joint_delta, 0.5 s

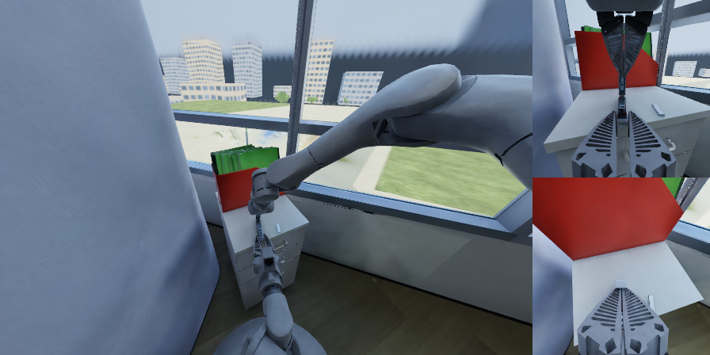R joints 59 -9 -132 -104 159 8 -47, 572 55 100, 51 9 -86, 18 -98 1, 0. L joints 73 -6 33 -87 10 -11 43, 497 44 13, 96 18 -20, 18 -98 0, 26. Base. Camera 51 25 637, 84 0 -54, 0 -100 1

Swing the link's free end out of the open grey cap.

R486515497556487480519500 L500500500500500500500489 B500500500
